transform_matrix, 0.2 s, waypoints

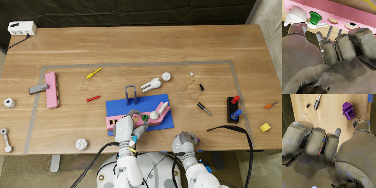R 314 -219 52, 32 -63 -71, -92 -39 -7, 36, tips -65 -142 228, -61 -187 229, -31 -146 129, -10 -149 126, 9 -156 117. L 423 -27 108, 45 -56 -69, 77 64 -2, 27, tips -51 146 218, -50 183 219, -20 149 122, 1 151 118, 20 157 110. Camera 107 0 1036, 42 -2 -91, -6 -100 0
right matrix: 0.230 -0.918 0.322 0.314 -0.676 -0.389 -0.626 -0.219 0.700 -0.073 -0.710 0.052; gripper: 0.036; thumb: -0.065 -0.142 0.228; index: -0.061 -0.187 0.229; middle: -0.031 -0.146 0.129; ring: -0.010 -0.149 0.126; little: 0.009 -0.156 0.117
left matrix: -0.456 0.769 0.449 0.423 0.524 0.639 -0.563 -0.027 -0.720 -0.022 -0.694 0.108; gripper: 0.027; thumb: -0.051 0.146 0.218; index: -0.050 0.183 0.219; middle: -0.020 0.149 0.122; ring: 0.001 0.151 0.118; little: 0.020 0.157 0.110

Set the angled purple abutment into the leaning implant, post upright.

right matrix: 0.241 -0.938 0.249 0.318 -0.717 -0.345 -0.606 -0.227 0.655 -0.032 -0.755 0.050; gripper: 0.050; thumb: -0.068 -0.136 0.229; index: -0.064 -0.194 0.230
left gripper: 0.030; index: -0.049 0.182 0.219
